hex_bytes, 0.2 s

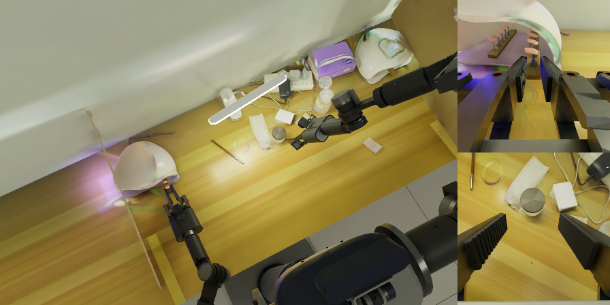R 221 1305 475, -34 91 25, 59 0 81, 64. L -214 1387 292, -42 39 82, 89 -2 46, 17. Camera 1429, -1 95 30, 100 1 0

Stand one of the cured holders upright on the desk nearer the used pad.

8008008008008008001EC70F8425C98417F67D7F9C
